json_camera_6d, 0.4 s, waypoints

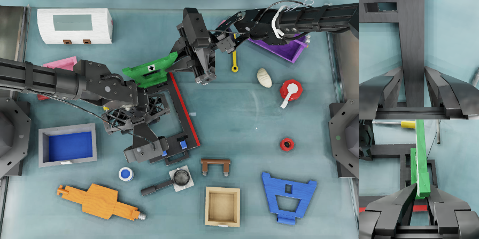R -26 -132 775, -82 37 44, -30 -93 22, 8. L -97 6 793, 0 26 97, -94 33 -9, 25. Camera 783, 0 -26 -97
{"right": {"position": [-0.026, -0.132, 0.775], "rotation": [-0.492, -0.048, -0.869, -0.299, -0.928, 0.221], "gripper": 0.008}, "left": {"position": [-0.097, 0.006, 0.793], "rotation": [0.343, 0.907, -0.242, -0.939, 0.332, -0.087], "gripper": 0.025}}

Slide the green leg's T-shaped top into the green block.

{"right": {"position": [-0.041, -0.125, 0.774], "rotation": [-0.491, -0.051, -0.870, -0.304, -0.926, 0.225], "gripper": 0.000}, "left": {"position": [-0.097, 0.006, 0.793], "rotation": [0.345, 0.907, -0.240, -0.939, 0.334, -0.086], "gripper": 0.000}}
